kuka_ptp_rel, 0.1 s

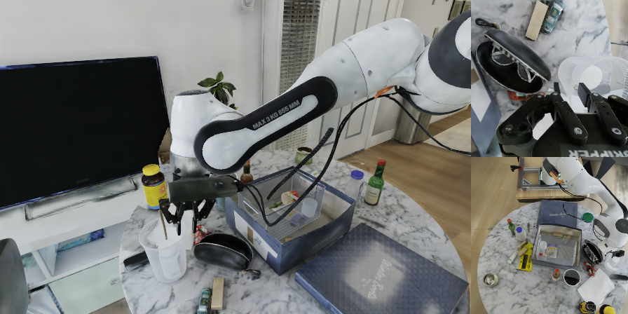R joints 1 61 36 -68 -30 126 59, 699 351 134, 3 15 -99, 39 91 15, 35. Camera 252 595 587, 65 -61 -45, -69 -72 -2

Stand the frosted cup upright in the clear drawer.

PTP_REL {A1 0.11, A2 0.26, A3 -0.04, A4 0.32, A5 0.02, A6 -0.11, A7 -0.04}
GRIP(35.8)
